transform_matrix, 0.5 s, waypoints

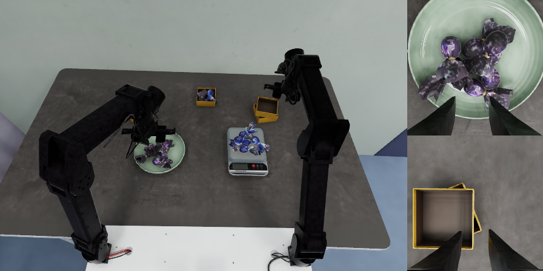R 540 -317 126, 31 -6 -95, -21 -98 -1, 25. L 335 170 112, 4 -1 -100, -1 -100 1, 32. Camera -105 -11 827, 55 0 -83, 1 -100 0
right matrix: 0.926 -0.211 0.312 0.540 -0.203 -0.977 -0.057 -0.317 0.317 -0.010 -0.948 0.126; gripper: 0.025
left matrix: 0.999 -0.008 0.037 0.335 -0.007 -1.000 -0.008 0.170 0.037 0.007 -0.999 0.112; gripper: 0.032

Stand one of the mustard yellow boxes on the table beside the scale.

right matrix: 0.939 -0.223 0.262 0.542 -0.215 -0.975 -0.059 -0.318 0.269 -0.001 -0.963 0.116; gripper: 0.024
left matrix: 1.000 -0.008 -0.002 0.335 -0.008 -1.000 0.001 0.168 -0.002 -0.001 -1.000 0.110; gripper: 0.031
